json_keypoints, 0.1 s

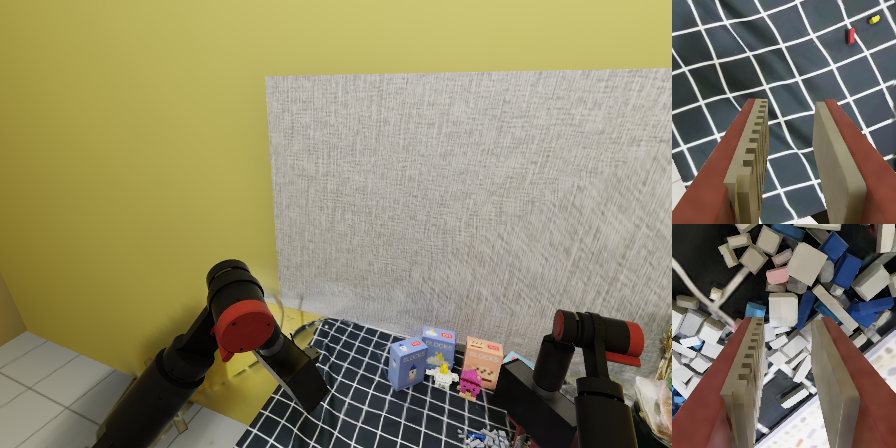R 495 -356 30, -1 0 -100, -93 -37 1, 17. L 490 55 181, 24 -25 -94, -73 -68 0, 17. Base. Camera 95 1 663, 92 0 -38, 0 -100 0
{"right": {"points": [495.8, -355.5, 150.4, 511.9, -348.6, 30.2, 477.2, -362.5, 30.6]}, "left": {"points": [461.0, 85.3, 293.9, 476.4, 42.9, 181.3, 503.1, 67.9, 181.4]}, "base": [0.0, 0.0, 0.000]}

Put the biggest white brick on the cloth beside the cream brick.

{"right": {"points": [495.8, -355.9, 147.9, 512.1, -348.8, 27.7, 477.2, -362.7, 28.0]}, "left": {"points": [460.8, 85.3, 293.9, 477.0, 43.4, 181.2, 502.5, 67.4, 181.4]}}
